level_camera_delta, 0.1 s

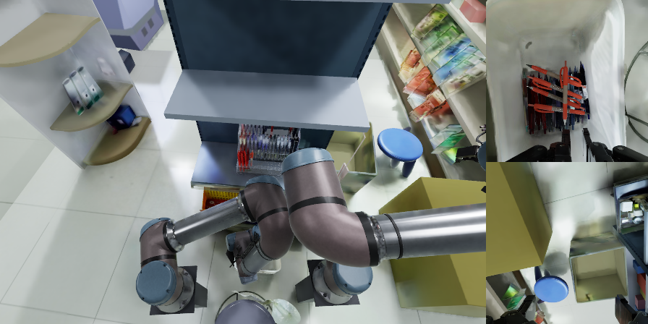R 668 566 374, 19 88 44, -93 1 38, 87. L 12 1351 292, -15 98 -11, -13 -13 -98, 16. Camera 998, -2 82 57, 100 2 0

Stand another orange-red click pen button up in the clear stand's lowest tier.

R500500500 L495507495497502500499
